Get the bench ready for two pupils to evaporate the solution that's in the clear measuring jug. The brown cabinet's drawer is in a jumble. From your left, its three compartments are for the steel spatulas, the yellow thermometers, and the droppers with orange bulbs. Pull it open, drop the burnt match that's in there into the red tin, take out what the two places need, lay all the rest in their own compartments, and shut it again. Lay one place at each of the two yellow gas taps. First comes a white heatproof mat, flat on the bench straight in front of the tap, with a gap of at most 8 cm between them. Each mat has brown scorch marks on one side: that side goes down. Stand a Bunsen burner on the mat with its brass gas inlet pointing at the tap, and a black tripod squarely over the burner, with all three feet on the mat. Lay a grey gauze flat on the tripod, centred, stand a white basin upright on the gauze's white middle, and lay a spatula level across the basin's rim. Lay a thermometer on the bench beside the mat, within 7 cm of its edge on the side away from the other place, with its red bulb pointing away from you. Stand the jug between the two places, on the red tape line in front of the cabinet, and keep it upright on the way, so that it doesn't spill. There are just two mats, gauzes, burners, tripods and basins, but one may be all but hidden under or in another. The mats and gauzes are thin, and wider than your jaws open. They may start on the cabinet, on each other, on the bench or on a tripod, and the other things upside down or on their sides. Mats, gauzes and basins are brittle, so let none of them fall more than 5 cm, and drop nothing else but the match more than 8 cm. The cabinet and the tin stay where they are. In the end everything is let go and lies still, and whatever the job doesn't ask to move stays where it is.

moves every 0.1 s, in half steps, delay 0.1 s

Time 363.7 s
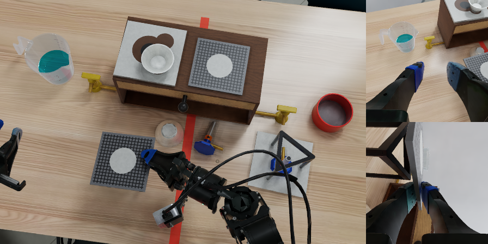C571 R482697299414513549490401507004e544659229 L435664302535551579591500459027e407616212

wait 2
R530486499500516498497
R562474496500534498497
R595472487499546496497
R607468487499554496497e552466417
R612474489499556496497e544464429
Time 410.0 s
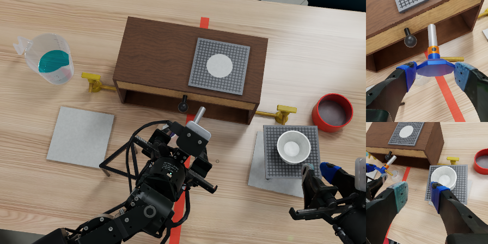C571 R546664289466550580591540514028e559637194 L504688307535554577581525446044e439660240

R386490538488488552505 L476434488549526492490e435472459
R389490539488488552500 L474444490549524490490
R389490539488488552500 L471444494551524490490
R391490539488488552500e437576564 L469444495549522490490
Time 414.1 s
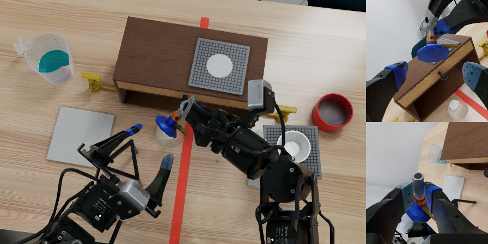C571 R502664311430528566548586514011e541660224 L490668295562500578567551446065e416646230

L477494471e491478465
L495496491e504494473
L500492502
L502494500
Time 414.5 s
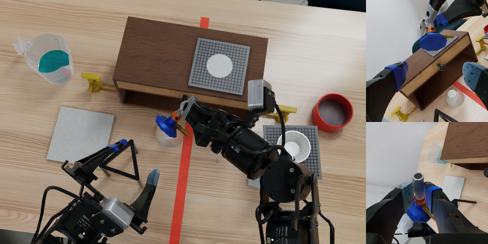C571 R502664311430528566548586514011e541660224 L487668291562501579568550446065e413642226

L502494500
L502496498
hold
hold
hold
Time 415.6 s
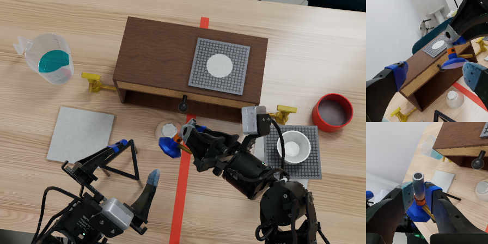C571 R502679301426524563557573538011e543658216 L487668291562500578568550446065e413642226

R493584444536476470490
R495564456540478470490
R496552462540480470490e543488505
R494552460540478468490
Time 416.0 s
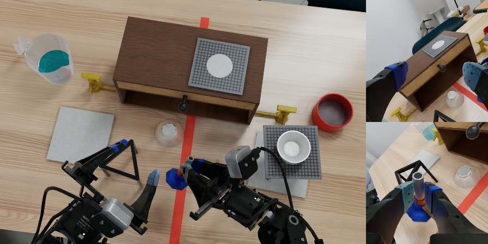C571 R501694291423525559563543564011e546657213 L487668291562500578568550446065e413642226

R495552464540478468490
R497552466540480470490
R499552468541480467490e530494526
R499556480525486478490e517500534
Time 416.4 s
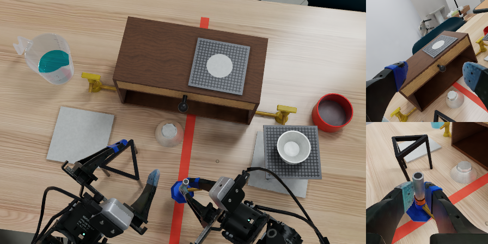C571 R501704285421526556559505581011e550656216 L487668291562500578568550446065e413642226

R498562488509492491490
R498544498
R496528499
R496510503500500502526
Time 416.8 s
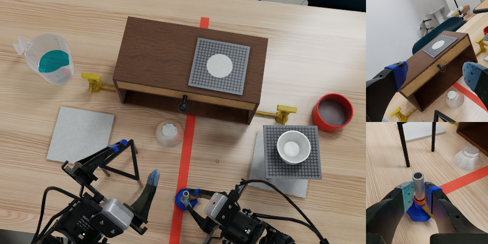C571 R501713283421527555557500582011e550657221 L487668291562500578568550446065e413642226

R494502503500500500526
R496502499500498500519
hold
hold
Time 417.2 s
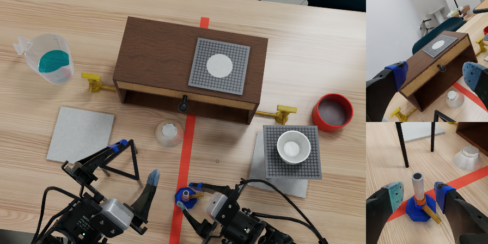C571 R501714284421527555557501582036e550657222 L487668291562500578568550446065e413642226

R496500499
hold
R520492485
R544484469
R555486463
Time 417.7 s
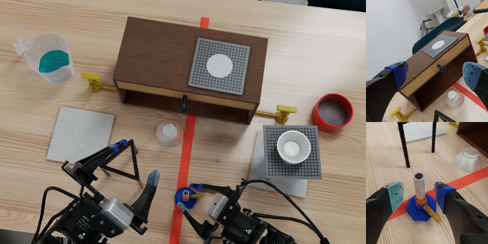C571 R504712281420526553555500583036e552656220 L487668291562500578568550446065e413642226

R552488468
R528488486
R514496496
R502496502
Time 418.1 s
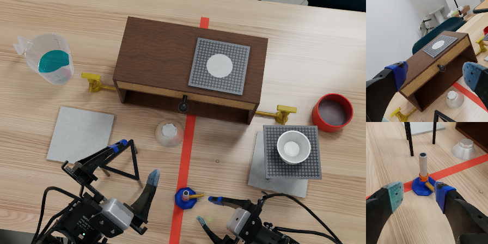C571 R510711276420528553555500583036e556653217 L487668291562500578568550446065e413642226

hold
R504498501
R504500501
hold
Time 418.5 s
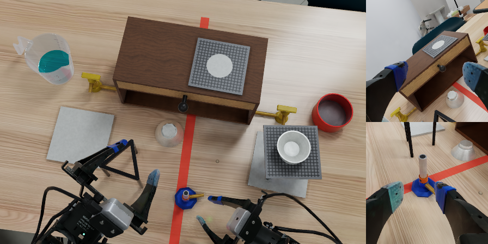C571 R510711277420527554556500583036e557652215 L487668291562500578568550446065e413642226

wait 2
R531476503495514497500 L506514497487506508500
R559450505493528495500 L511530492474512518500
R588426505493536493500 L514542488465516526492
R596414507491540493500 L516548485462518526492
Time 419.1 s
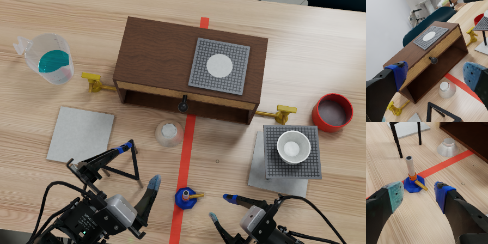C571 R521702277431532565570504571036e561645208 L488674290566520573558548434062e412641228

R603410510491542491500 L518548483460520526490
R599410511493542491500 L518548483458520529494
R599410509491542491500 L520546483458520529492
R598410507489542492500e528400473 L520546485460520528494
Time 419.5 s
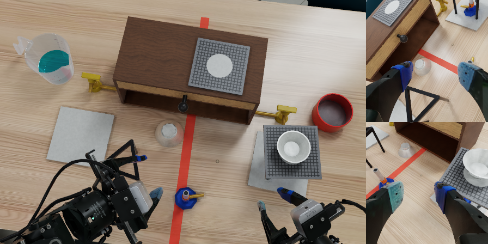C571 R544685279458541581590504544036e567629196 L491686286566555551539534414051e412642234

R596410507490542489500e505418467 L520546485462520528491
R596412507490540489500 L518548485460520528494e544546536
R582428508493534493500 L514552486460520530492e553548540
R564444506495528493500e465506469 L515552490460518530494
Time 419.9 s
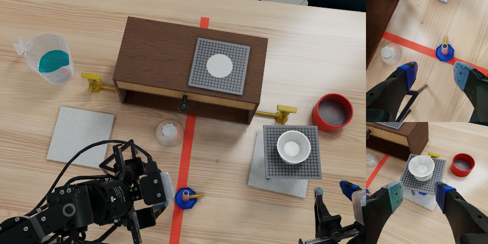C571 R563668281485549586599501517036e567617190 L495696281557579521520511403040e419650241

R533472501497514496500e466526477 L518552499475512520500
R511484504 L525554502487506510500
R500496502 L512538498493502507500
Re493510497 L502516498
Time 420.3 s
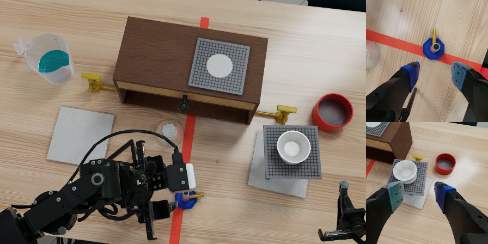C571 R567664281491550586599500510036e564618187 L499705281550586507515500401037e427655247

Re493510497
L496502501
L496502501
hold
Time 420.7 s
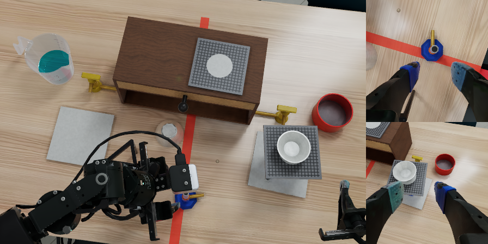C571 R568664281491550586600501510036e563619186 L499704281550586507514500401037e428656247

hold
hold
L512526500
L525550502
L528552500
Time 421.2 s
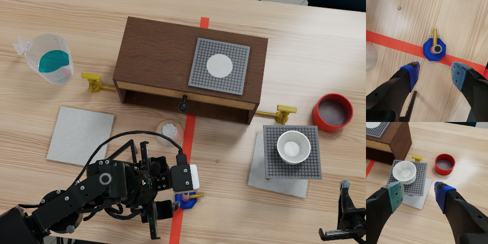C571 R568664281491550586600500510036e563619186 L501710281549587508514501401037e430657248

L523544503
L512524502500500500463
L504508499500500500463
L500500502500500500479
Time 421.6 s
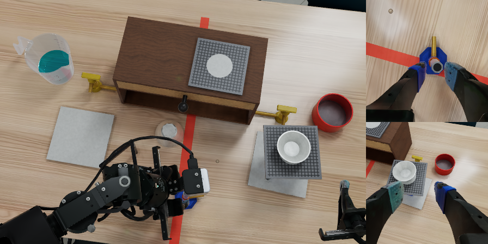C571 R568664281491550586600500510036e563619186 L504715281549587507514500401011e434658248

L502500502500500500490
L502500502500500500490
L502500500500500498490
L502478500
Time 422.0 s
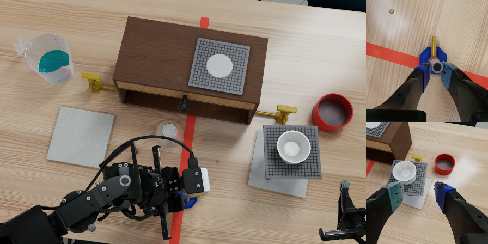C571 R568664281491550586600500510036e563619186 L504715282549587507514500401011e434658249

L500456500
L504444501e484492513
L505446503e486492514
L501468504
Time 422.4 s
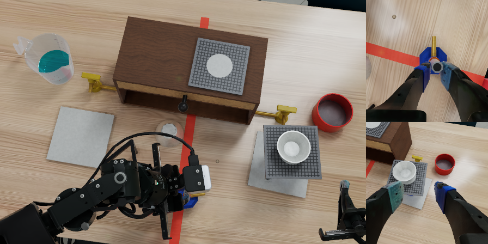C571 R568664281491550586600500510036e563619186 L504707282548587507514500401011e433657250

L506486499
L502496502
L500496502
L500496502
L500496500
L502496502
